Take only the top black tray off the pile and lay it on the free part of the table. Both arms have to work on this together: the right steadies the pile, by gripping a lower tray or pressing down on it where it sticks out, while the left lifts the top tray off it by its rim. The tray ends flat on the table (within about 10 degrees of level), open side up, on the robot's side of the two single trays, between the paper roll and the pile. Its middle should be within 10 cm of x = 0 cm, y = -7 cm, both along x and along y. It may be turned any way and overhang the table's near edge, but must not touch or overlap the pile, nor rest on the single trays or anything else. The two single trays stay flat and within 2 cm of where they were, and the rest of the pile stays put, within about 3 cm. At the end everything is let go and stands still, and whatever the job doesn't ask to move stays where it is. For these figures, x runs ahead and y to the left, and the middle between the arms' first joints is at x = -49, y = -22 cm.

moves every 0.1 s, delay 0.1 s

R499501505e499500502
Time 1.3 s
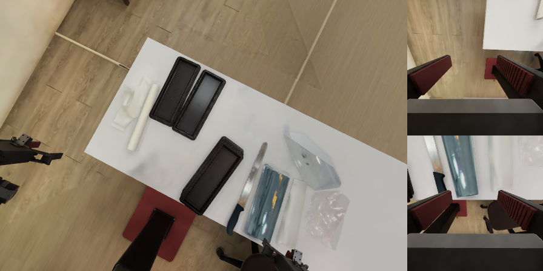C586 R565689162499600501588501453086e567658110 L356689252502600501590499456087e315662227

R496503517502500502500e498498505
R490504536505501504500e495497510
R483506552507502506500e492495516
R477508565508502508500e489492521
R472510574508502508500e487489526
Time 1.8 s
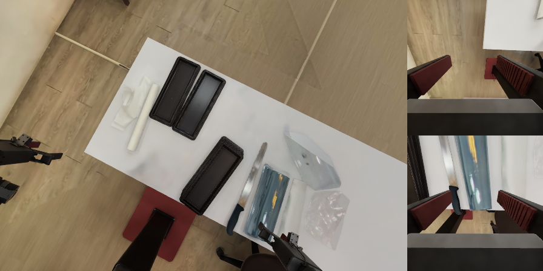C586 R561691180492599509587511452086e564656115 L356689252502600501590499456087e315662227

R468510579508503508500e485486528
R466511580507504508500e483484529
R465512578507505506500e483482529
R467512573507505504500e483482526
R471512566506505503500e483481524
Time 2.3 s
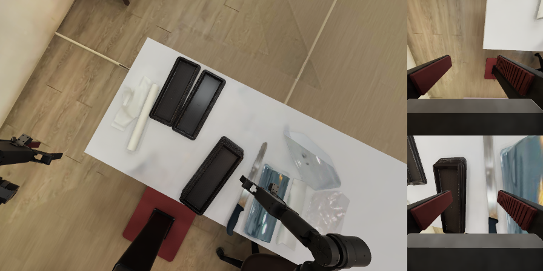C586 R544698223480595524580530448086e556648130 L356689252502600501590499456087e315662227

R476511558505506502500e484481522
R482510548505505500500e487482518
R487508538504504499500e490486513
R493506527503504499500e492489510
R497503515502502500500e496494505
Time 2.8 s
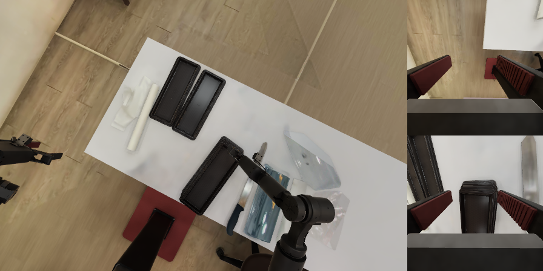C586 R533703249481592534575537444086e548639140 L356689252502600501590499456087e315662227

R500501505e500498501
hold
R502500500
R502501499
R503500499
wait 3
R503502502500500500460
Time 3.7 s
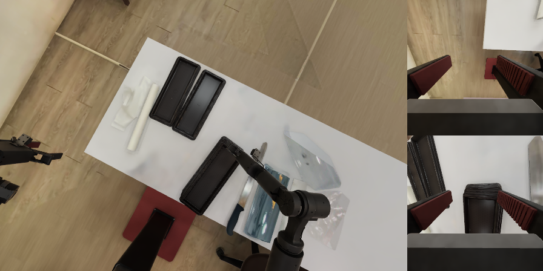C586 R533703252481591535574537444086e547638142 L356689252502600501590499456087e315662227

R506503504500500500460
R507503505500500500460
R507503505500500499460
R507503506500500499463
R505501503500500500477
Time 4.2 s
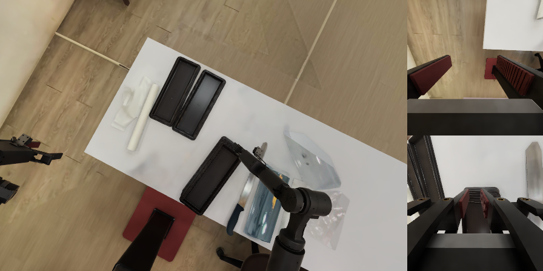C586 R536705254481592535574537444014e547636143 L356689252502600501590499456087e315662227

R503504501500501501495
R502507502
R502508501
R502507501
R501507501
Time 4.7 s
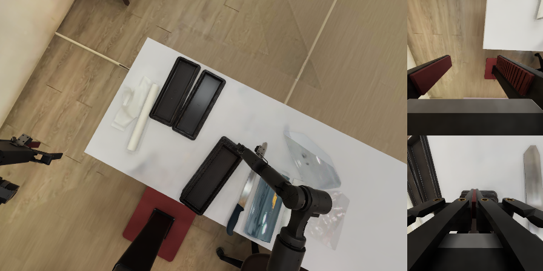C586 R538708255482592536574537444000e546635143 L356689252502600501590499456087e315662227

R501505501
R500503499
R499503498
R499505497
R498504498
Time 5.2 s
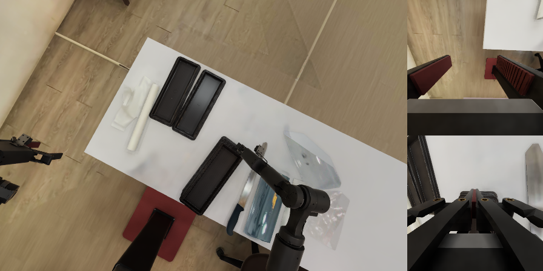C586 R538710255481592536574537444000e546636143 L356689252502600501590499456087e315662227

R499503498
R500503499
R500503500
R500503500
R500502500
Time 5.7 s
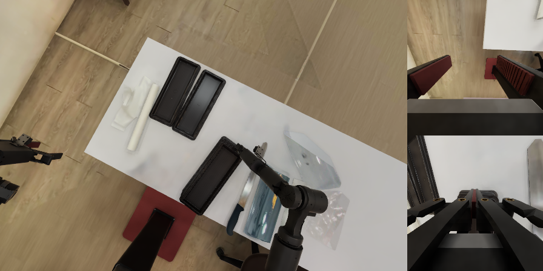C586 R537711255481591536574537444000e546637143 L356689252502600501590499456087e315662227

R500502500
R500503500
R500503500
R501502500
R501502500
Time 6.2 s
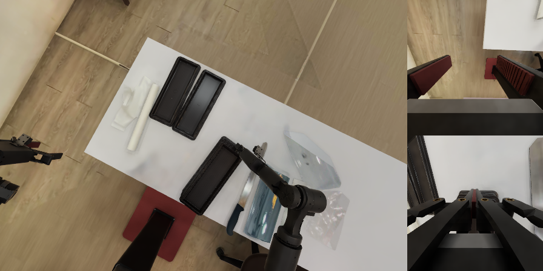C586 R537712255481591536574537444000e546637143 L356689252502600501590499456087e315662227

R500502501
R500503500
R500503500
R500502500
hold
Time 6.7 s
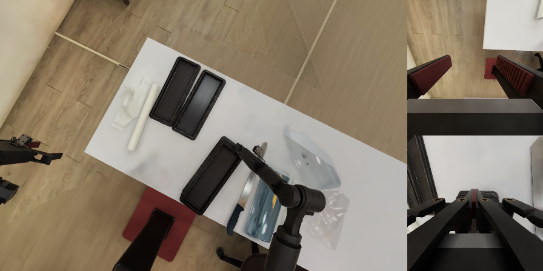C586 R537713256481591537574538444000e545637143 L356689252502600501590499456087e315662227

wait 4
L506501500e503500500
L521506498498501499500e511501501
L543511495496502497500e523502502
L563516492494503496500e534502502
L580519487494504496500e545500502
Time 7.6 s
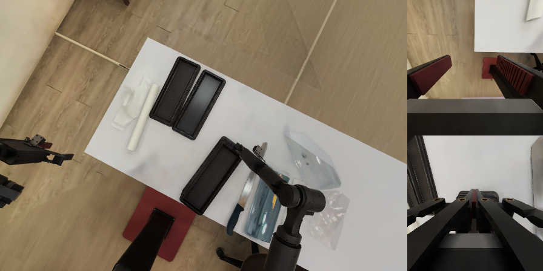C586 R537713256481591537574538444000e545637143 L369692250504600497589495455087e322662228

L593520481494505497500e554497501
L602520474495506498500e561492499
L606520469497506498500e565488496
L607519465500506499500e567484491
L603517462503505500500e568478487
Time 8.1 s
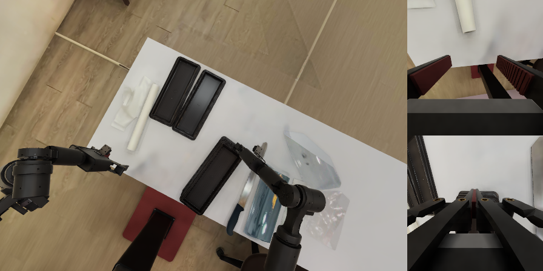C586 R537713256481591537574538444000e545637143 L414702239509599488585487449087e347659227

L597514463506505500500e566474483
L590511467509505499500e562472479
L581508473511504498500e556470476
L572504480512503498500e550470474
L562499488513502497500e543470473
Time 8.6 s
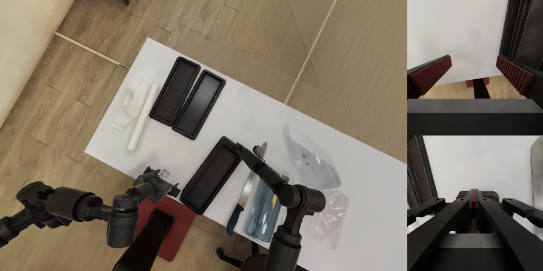C586 R537713256481591537574538444000e545637143 L467710221510599502581493442087e381645216

L553494493513502497500e534474475
L542493497512502497500e527478477
L531492499509501497500e518484483
L517495500505501498500e510491490
L507497501e504497496
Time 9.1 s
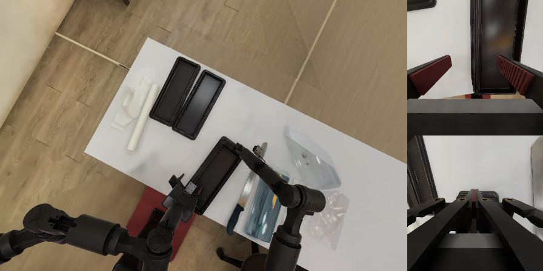C586 R537713256481591537574538444000e545637143 L489708218516597521579500439087e396634206

hold
hold
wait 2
L499506500500500500460
L499512500500499500460
L498515500500499501460
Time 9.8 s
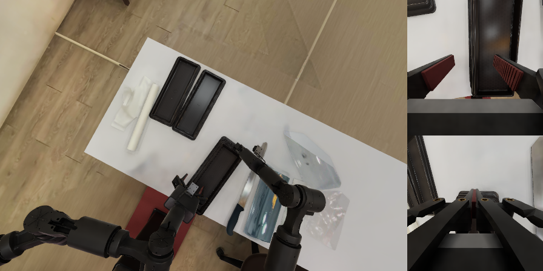C586 R537713256481591537574538444000e545637143 L491709219517596522579500439068e397633205

L498510500500500501474e499496505
L499503500500500500461e499494507
L499500504500500500469
L500500501500500500481
L500500500500500500489
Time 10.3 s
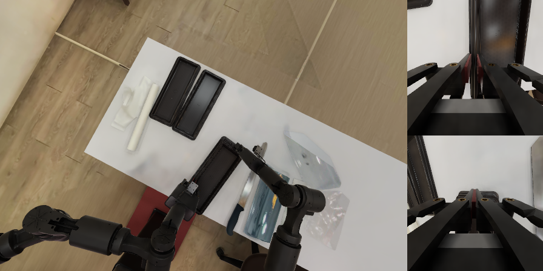C586 R537713256481591537574538444000e545637143 L490712219516596522580501440011e396633205

L500500500500500500489
L500500500500500500489
L498493499
L495486499
L487476503
L481467506
L478467507e486488529
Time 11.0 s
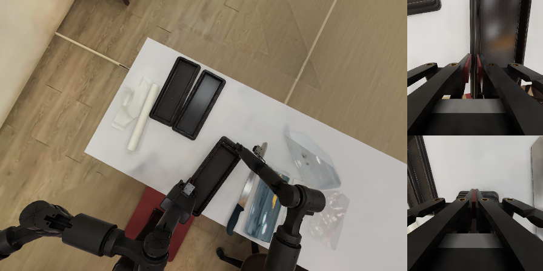C586 R537713256481591537574538444000e545637143 L486705219515596522580501439011e394632209

L477471506e485488528
L486483507
L496495503
hold
hold
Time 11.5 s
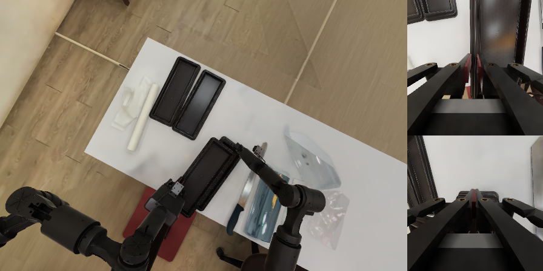C586 R537713256481591537574538444000e545637143 L479695221516596522580501440011e389629219

hold
L498500503e497501503
L492503510500499499490e489504511
L483507519501499497490e476507522
L471511526501499497490e463510530
L459515529501499497490e453511534
L448519527502499498490e443511535
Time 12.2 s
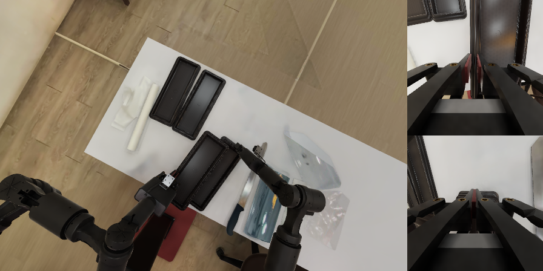C586 R537713256481591537574538444000e545637143 L471698229520595523580498441011e378632228

L437523521e438508532
L430525514e434505528
L427525506500501502490e435501523
L428523499499501504490e440497517
L435519494499501504490e449495511
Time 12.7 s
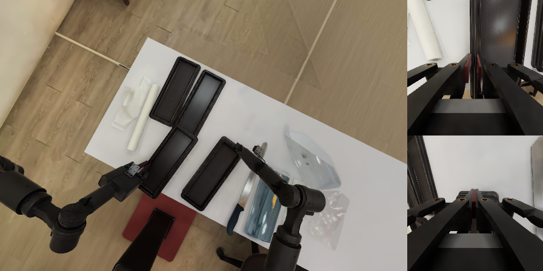C586 R537713256481591537574538444000e545637143 L438710236520595524580498441011e348635243

L449513493499501503490e461495507
L469508495e477497503
L488503498e491499501
L497501499
hold
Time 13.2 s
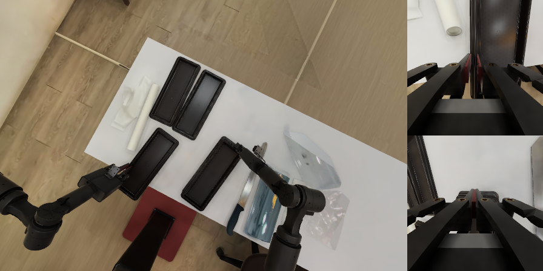C586 R537713256481591537574538444000e545637143 L420715233516596522580500440011e333634246

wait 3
L500506500499500501490
L500512500
L501514500
L500509500
L500505500
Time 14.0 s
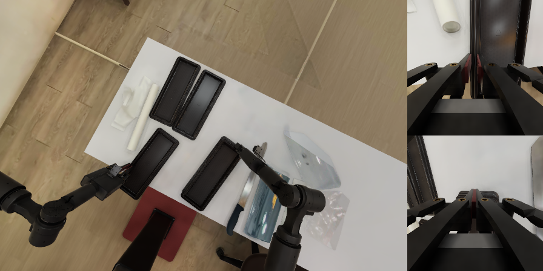C586 R537713256481591537574538444000e545637143 L420718233516596522580500440011e332635245

L500505500e499510496
L500503500500500500519e499509496
L500501498500500500519
L500500499500500500517
L500500500500500500505
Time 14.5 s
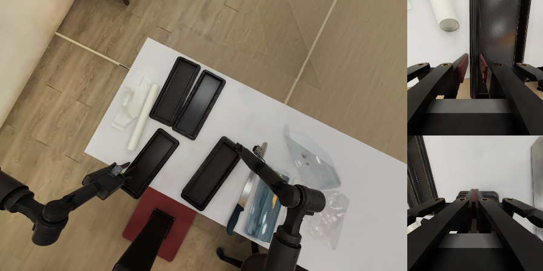C586 R537713256481591537574538444000e545637143 L420720233516596522580500440026e332637244

hold
hold
hold
R500478500 L500479500
R500455500 L500458500
R503447494501499499540 L499449493500501500540
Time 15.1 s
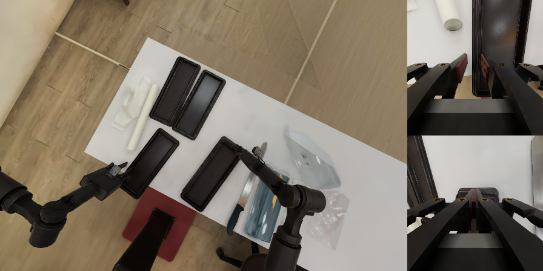C586 R536710254481592534574537443000e546637143 L419715233514597522580501440028e333636245

R510446487501500499540 L495447488500501500540
R508470491500500500540 L498469492500500499540
R503491498500499500540 L501491498500500499526e503503499
R501499500500500500540 L500499500500500500514e501506498
R500500501501500500533 L501500500500500500506
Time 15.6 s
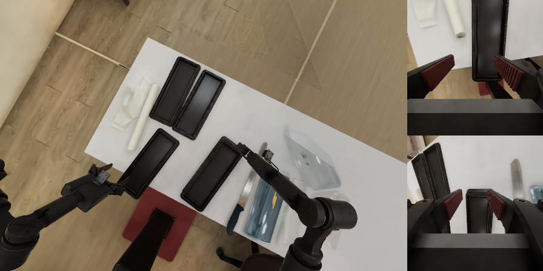C586 R539691252482591536574537444060e551633142 L418699230515596521580501440080e336631247

R500500500500500500517
R500500500500500500506
hold
hold
hold
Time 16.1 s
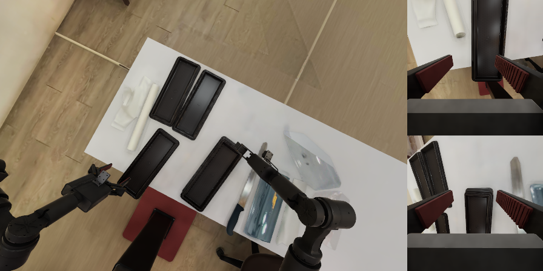C586 R540693251481592536574537444083e551633142 L418699230515596521580501440082e336631247

hold
hold
hold
hold
hold
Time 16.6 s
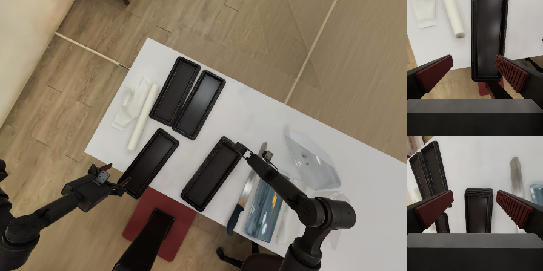C586 R540693251481592536574537444083e551633142 L418699230515596521580501440082e336631247

hold
hold
hold
hold
hold
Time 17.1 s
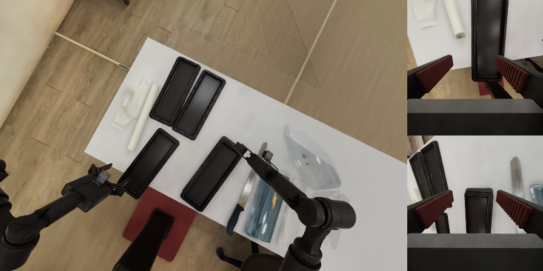C586 R540693251481592536574537444083e551633142 L418699230515596521580501440082e336631247

done
